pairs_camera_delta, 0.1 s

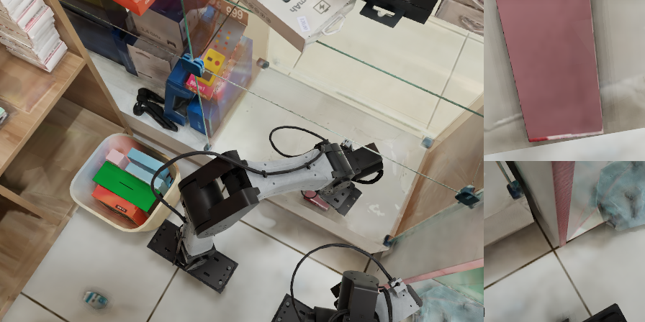R 259 279 850, 50 -1 86, 54 79 -30, 98. L 196 65 1035, 11 21 97, 77 60 -22, 97. Camera 1065, 0 -35 -94

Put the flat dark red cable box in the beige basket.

R: position x=+0 y=+0 z=+0 | L: position x=+1 y=-1 z=+1 rotation rx=+0.0 ry=+0.0 rz=-0.3 grip=+1
